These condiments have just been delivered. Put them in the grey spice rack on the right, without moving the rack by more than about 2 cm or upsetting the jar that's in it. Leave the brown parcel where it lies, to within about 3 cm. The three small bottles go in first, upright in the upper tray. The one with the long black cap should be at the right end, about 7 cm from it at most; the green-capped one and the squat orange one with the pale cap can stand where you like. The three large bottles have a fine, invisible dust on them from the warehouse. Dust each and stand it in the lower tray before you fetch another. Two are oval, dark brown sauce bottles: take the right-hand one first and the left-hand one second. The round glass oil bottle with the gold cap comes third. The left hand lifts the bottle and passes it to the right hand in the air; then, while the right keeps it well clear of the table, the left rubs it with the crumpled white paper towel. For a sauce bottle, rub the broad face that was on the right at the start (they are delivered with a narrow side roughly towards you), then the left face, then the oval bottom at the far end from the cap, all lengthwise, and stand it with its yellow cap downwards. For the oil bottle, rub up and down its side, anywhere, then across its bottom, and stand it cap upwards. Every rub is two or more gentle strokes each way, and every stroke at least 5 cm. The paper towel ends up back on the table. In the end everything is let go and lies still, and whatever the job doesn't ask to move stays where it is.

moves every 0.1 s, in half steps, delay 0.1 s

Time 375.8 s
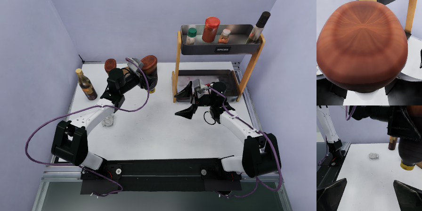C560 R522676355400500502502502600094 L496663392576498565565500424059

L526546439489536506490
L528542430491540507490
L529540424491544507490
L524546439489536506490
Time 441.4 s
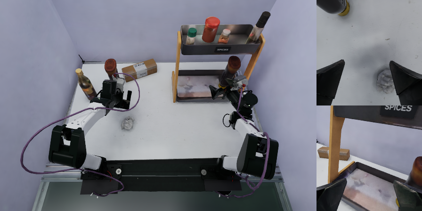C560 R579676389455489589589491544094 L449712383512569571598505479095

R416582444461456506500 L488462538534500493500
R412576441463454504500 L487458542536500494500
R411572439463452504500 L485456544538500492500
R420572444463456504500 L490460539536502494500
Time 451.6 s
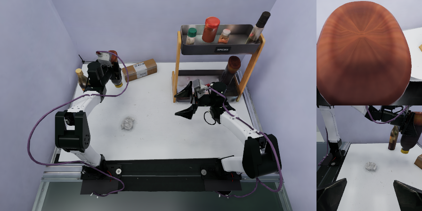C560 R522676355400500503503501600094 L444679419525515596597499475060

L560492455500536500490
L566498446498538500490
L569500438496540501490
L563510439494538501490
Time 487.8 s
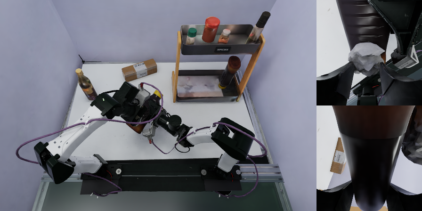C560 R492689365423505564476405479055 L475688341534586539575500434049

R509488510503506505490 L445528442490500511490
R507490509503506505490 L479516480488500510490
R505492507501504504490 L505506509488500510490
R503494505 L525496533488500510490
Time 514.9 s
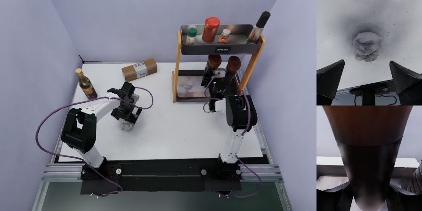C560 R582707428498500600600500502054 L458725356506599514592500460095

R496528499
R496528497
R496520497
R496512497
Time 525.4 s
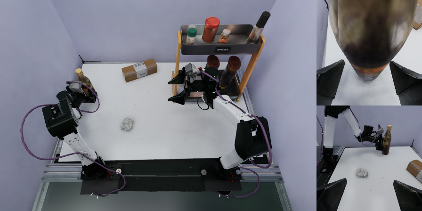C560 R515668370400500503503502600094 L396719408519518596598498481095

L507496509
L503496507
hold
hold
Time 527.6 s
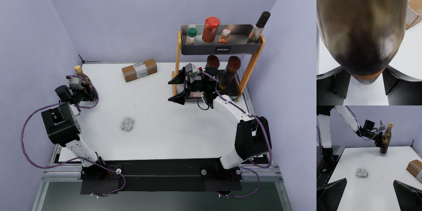C560 R515668370400500503503502600094 L402712405523528593597489480059

L583378491530538513490
L593376487533542511490
L602378482533546511490
L607388475531548509490
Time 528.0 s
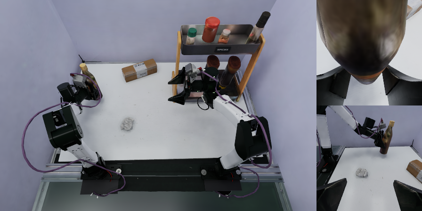C560 R515668370400500503503502600094 L412707403534527590594489467059

L613400468529550509490
L614408462529550507490
L614416458527550507490
L589424464526540504490
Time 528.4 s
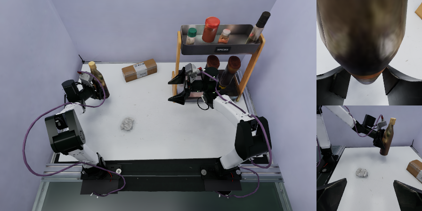C560 R515668370400500503503502600094 L426702400550526583586490451059

L589426464526540504490
L592428460526542504490
L603428456526546502490
L592428458526542502490
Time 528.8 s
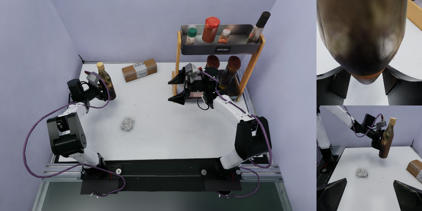C560 R515668370400500503503502600094 L436700397559525577580490441059

L592428456526542500490
L593430454526542500490
L602432450524546500490
L589434454524542500490
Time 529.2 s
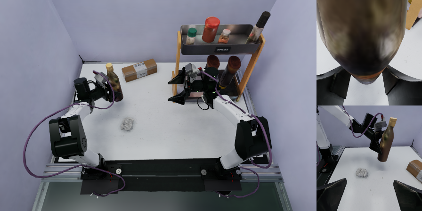C560 R515668370400500503503502600094 L449698393571525566570490429059

L589434452525544498490
L587430452527542496490
L597426451527546496490
L584424455527542496490
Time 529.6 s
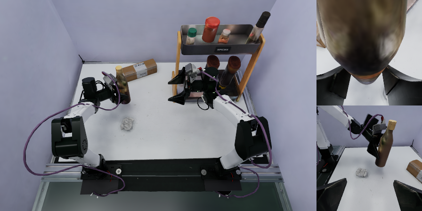C560 R515668370400500503503502600094 L461699388580525555559489420059

L587420452527544494490
L584416455528544492490
L595410455530546493490
L583406461532542491490
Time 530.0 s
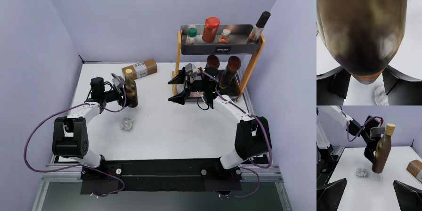C560 R515668370400500503503502600094 L470699383586526544549487414059

L586410459530544489490
L584416459528544488490
L588418456526546488490
L580422460524542488490
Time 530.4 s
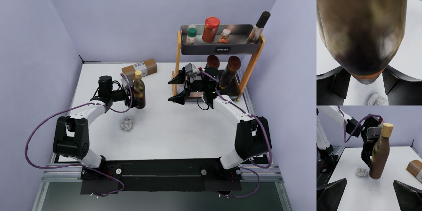C560 R515668370400500503503502600094 L484695378592524531534490406059

L571432461520540487490
L558442467518534489490
L552446470518532489490
L549444472518532489490
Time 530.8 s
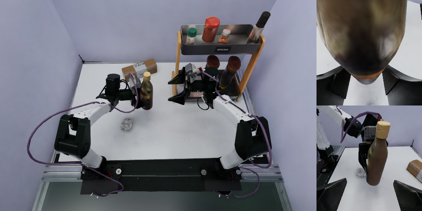C560 R515668370400500503503502600094 L492694375595524520523491403059

L543440473518530487490
L536440476518526487490
L532440477518526487490
L532440477518526487490
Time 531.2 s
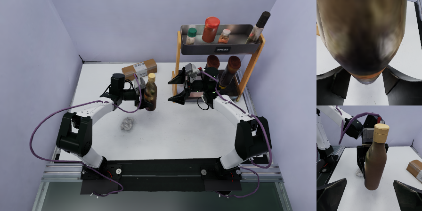C560 R515668370400500503503502600094 L496694373596524516518491402059

L532440477518526487490
L532440477518526487490
L526442476516524486490
L522442479517522485490
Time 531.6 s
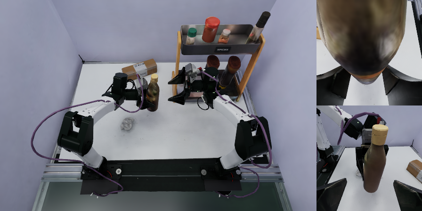C560 R515668370400500503503502600094 L499693372596524512514491401059

L517442483517518485490
L515442484517518485490
L515442484517518485490
L515442484517518485490
L513444484516518486490
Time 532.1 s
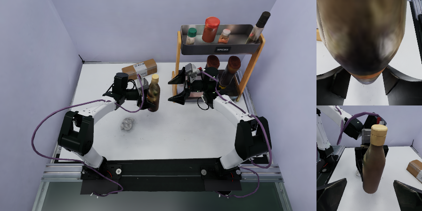C560 R515669370400500503503502600094 L500693372597523510513491401059

L512448488516514486490
L508460489514510490490
L504474490509506493490
L499484492
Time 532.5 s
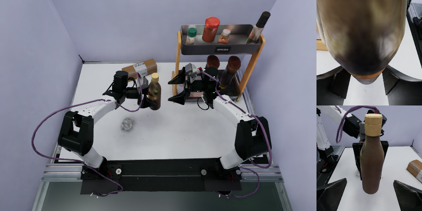C560 R515669370400500503503502600094 L502688371598517505506497400059

L497490495
L496498497
L498504500
L498510502
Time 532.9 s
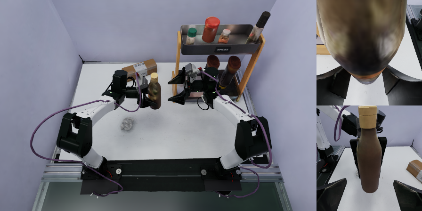C560 R515669370400500503503502600094 L502685370599516504504499400059

L498512502
L498512502
L498510502
L498512502
L498510502
L498510502
R474494498502500498500 L498510502
R448488497505502497500 L498510502
R450486498 L498510502
R448482510508504499500 L498510502
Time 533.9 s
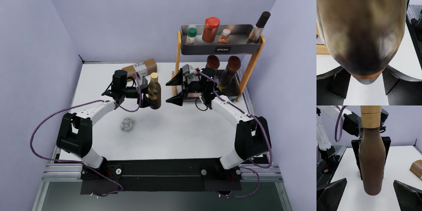C560 R509669367400502500500504600094 L502685370599516505505499400059

R454482521508506499500 L498510500
R453486525508506499500 L498508500
R452490522506504501500 L498508500
R460496522506506501500 L500504500
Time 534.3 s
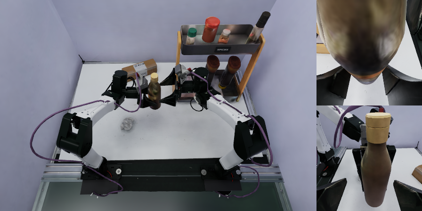C560 R502667367400502500500502600094 L501686370599516505506499400059

R474496522506506501500
R478490523506506501500
R478486523508504503500
R476484522508504503500
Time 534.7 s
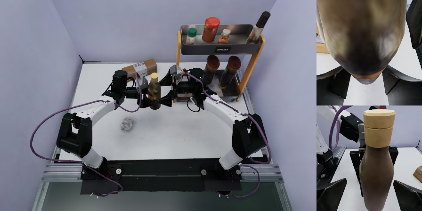C560 R499668368400503502502502600094 L501686370598517505506498400059

R474490520506502503500
R475488518506502503500
R477484518508502503500
R483484517508502503500
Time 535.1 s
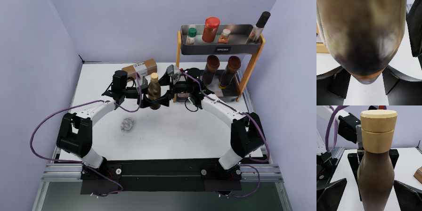C560 R496669368400503502502503600094 L501686370598517505506498400059

R487484518508502503500
R491486519506502503500
R493488519506502503500
R493488517506502503500
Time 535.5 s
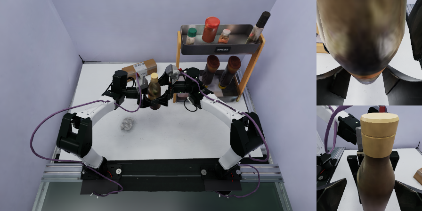C560 R495668368400503502502502600094 L501686370598517505506498400059

R493488517506502503500
R493488515506502503500
R496490510
R497492506
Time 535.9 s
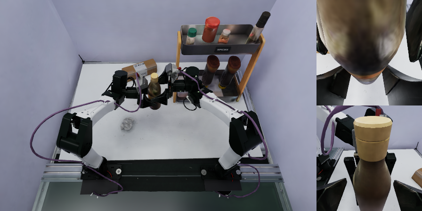C560 R495667370400502503503501600094 L501686370598517505506498400059

R500496502
hold
hold
hold
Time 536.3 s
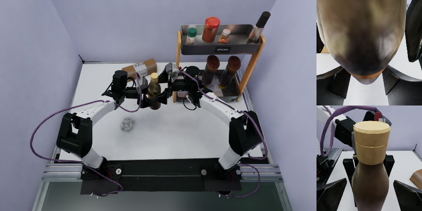C560 R495667370400502503503499600094 L501686370598517505506498400059

hold
hold
R500502498498500500460
R500502498498500500460
R500502500498500500460
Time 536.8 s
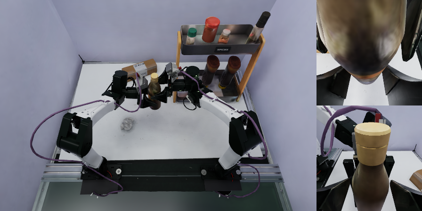C560 R495667371400502504504499600059 L501686370598517505505498400059

R500502498498500500460
R500502498498498500460
R500502498498498500460
hold
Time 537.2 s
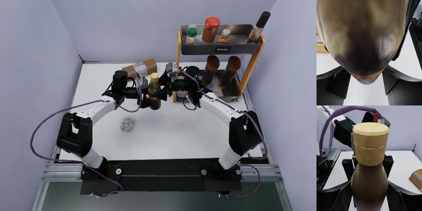C560 R495667371400502504504499600059 L501686370598517505505498400059

L500500500500500500538
L500500500500500500538
L498500500500500500535
R501480496508500503490 L496504497
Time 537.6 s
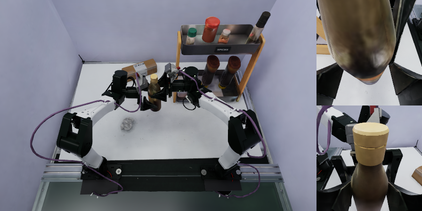C560 R494672371400506504504507600058 L502685370599515505505501400095

R503458494517500507490 L472504495495500503500
R503454494519500509490 L448500493493500503500
R503458492513502510490 L425496490493500503500
R505460493508504511490 L405490488
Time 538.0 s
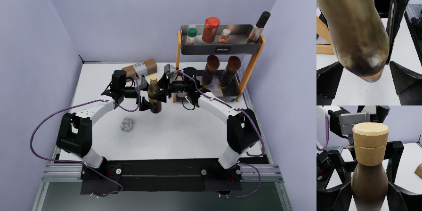C560 R494672371400506504504507600058 L499685370599516505505500400095

R506470491503506509490 L416488482
R507486493490510509490 L429500474491498507500
R509498493482514509490 L438514468484494512500
R511504494474518510490 L443528464477488518500
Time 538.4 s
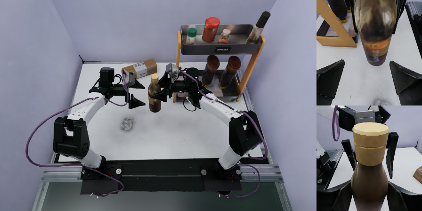C560 R495669370400502505505507600058 L486682372598517508508502400095

R511502494472522512490 L445532467472482524500
R511496496469524515490 L450540471468474531500
R511490496471526517490 L454550474468470537500
R511490496468526519490 L455556476465466541500
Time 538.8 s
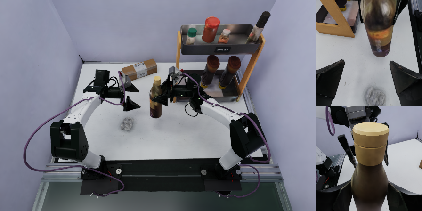C560 R497673367401500514514525596058 L479685369595528514517494402095

R511492496466526519490 L455560478462462544500
R513494496466526521490 L455566476458460546500
R512494498464528520490 L458570475458458546500
R514496498464528520490 L460570471458458546500
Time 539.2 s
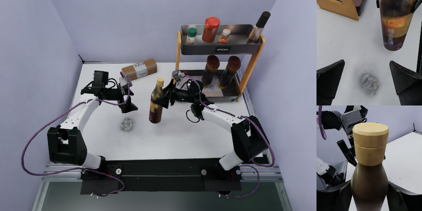C560 R499676365403498525521542588058 L474690368585546525534488407095

R514496500464528522490 L463570468458458546500
R516496501464528524490 L459572467458458546500
R516498501464530524490 L457574467458456548500
R516498501464530524490 L455574466458456548500
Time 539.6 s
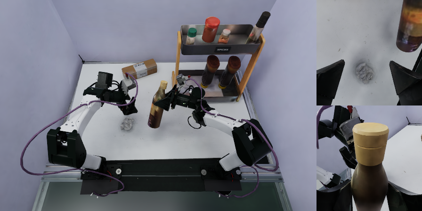C560 R501680363407498536528560575058 L471696366571564531552483416095

R516496501464530524490 L455572466460456548500
R516494503465530527490 L453572466460456548500
R518494503463530528490 L451572468459456550500
R520498503463530528490 L451572468459456550500
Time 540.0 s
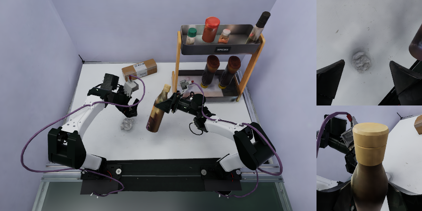C560 R503683361411500546531574560058 L468703363552579531568483429095

R520498503465530529490 L450570469461456550500
R515488507476524524490 L458552473469466539500
R513484508478522525490 L458548473471468538500
R513482508482520523490 L460542473474472536500
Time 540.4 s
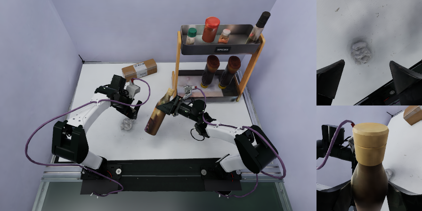C560 R505687360416503555532584543058 L464710361534590527580487442095

R513484504482520523490 L462542473474474536500
R510484504487516520490 L468536474479480531500
R508482503489514520490 L468532472479482527500
R507478505491514519490 L468528472481482527500
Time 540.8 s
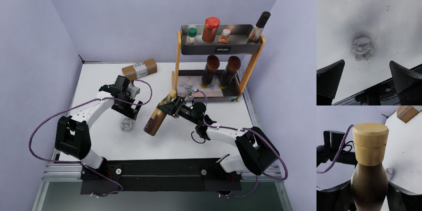C560 R506688360420505559531589534058 L462713361524594524586491450095

R510482504489514518490 L470530473479482527500
R510482504489514520490 L470532473479482529500
R508484503489514520490 L470532473479482529500
R507484505491512517490 L472524475482486523500
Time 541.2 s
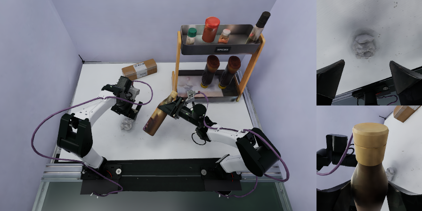C560 R507689359422506563529592527058 L461716360515597520590495457095

R505480505497510516490 L473518477485490520500
R503474507502508514490 L475514478487494516500
R503474505502506512490 L477512478489496516500
R501472504502506512490 L477514478489498514500
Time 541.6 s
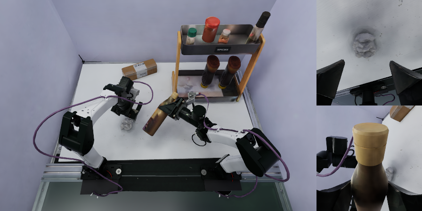C560 R508690359424507564529593523058 L461716359513597519591496459095

R501472504502504512490 L479514478489498514500
R501474504504504513490 L481512481490498513500
R502480502505502509490 L486512484490498511500
R502486502503502507490 L492506489495500505500
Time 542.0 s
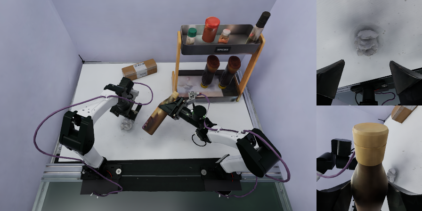C560 R508687360425503566525594524058 L458718357507599515592499461095

R500494502 L497502495
hold
hold
R500504500
